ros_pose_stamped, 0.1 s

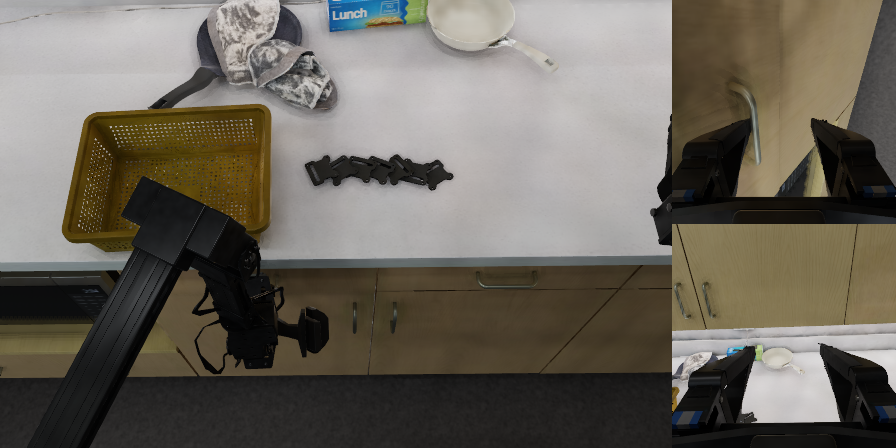R 293 -294 463, 100 -1 4, -1 -100 -1, 67. L 386 166 -127, 59 5 -80, -80 -1 -60, 60. Camera -15 15 845, 50 1 -87, -1 -100 -2
right_pose: {position: {x: 0.2934, y: -0.2935, z: 0.4629}, orientation: {x: 0.691, y: -0.009, z: 0.723, w: 0.001}}
right_gripper: {position: 0.0670}
left_pose: {position: {x: 0.3863, y: 0.1660, z: -0.1266}, orientation: {x: -0.679, y: 0.663, z: -0.207, w: 0.236}}
left_gripper: {position: 0.0602}

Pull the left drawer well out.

right_pose: {position: {x: 0.2935, y: -0.2935, z: 0.4631}, orientation: {x: 0.691, y: -0.009, z: 0.723, w: 0.001}}
left_pose: {position: {x: 0.3373, y: 0.1656, z: -0.1300}, orientation: {x: -0.683, y: 0.674, z: -0.172, w: 0.221}}
left_gripper: {position: 0.0518}
